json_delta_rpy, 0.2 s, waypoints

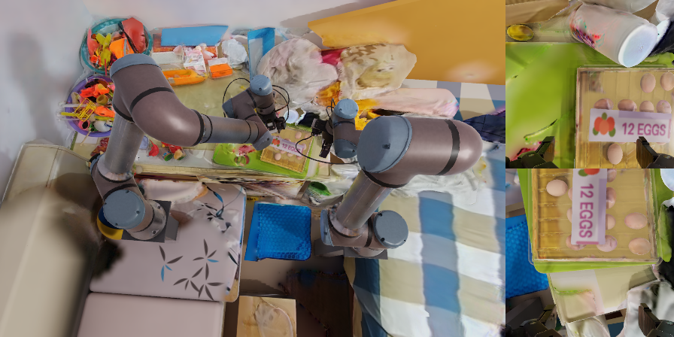R 382 -281 155, -2 0 -100, 96 -27 -2, 87. L 443 -36 163, -6 -17 -98, -21 -96 18, 87. Camera -154 8 1295, 34 2 -94, 7 -100 1

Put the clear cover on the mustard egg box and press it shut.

{"done": true}
